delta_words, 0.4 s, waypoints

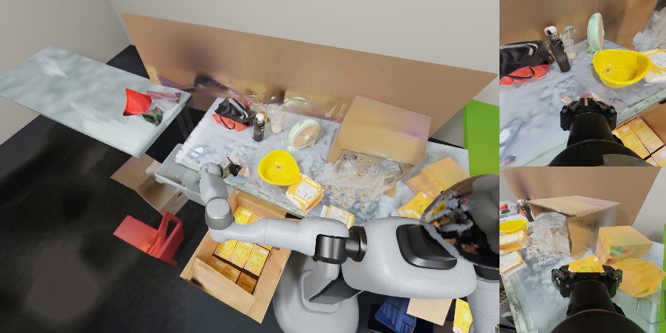R 951 1052 382, -23 60 76, 96 1 28, 102. L -53 1131 668, 46 71 54, 66 14 -74, 10. Camera 1224, 0 86 51, 100 0 0

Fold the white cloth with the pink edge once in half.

L left 2 down 1 away 11 ccw 1 tipright 1 close 5
